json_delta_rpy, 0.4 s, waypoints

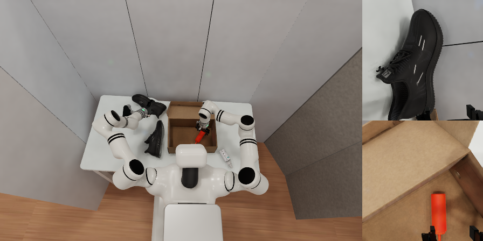R 388 -88 134, 9 -4 -99, -51 -86 -2, 58. L 548 257 163, 74 -24 -63, 60 -17 78, 62. Camera -172 40 1329, 47 1 -88, 5 -100 2

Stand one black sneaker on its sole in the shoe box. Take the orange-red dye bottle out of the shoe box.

{"right": {"position": {"x": 4.6, "y": 5.7, "z": -45.9}, "rotation": {"roll": 0.5, "pitch": 0.5, "yaw": 1.4}, "grip": 0.95}, "left": {"position": {"x": 0.1, "y": 0.1, "z": -2.5}, "rotation": {"roll": -0.1, "pitch": 0.0, "yaw": 0.0}}}
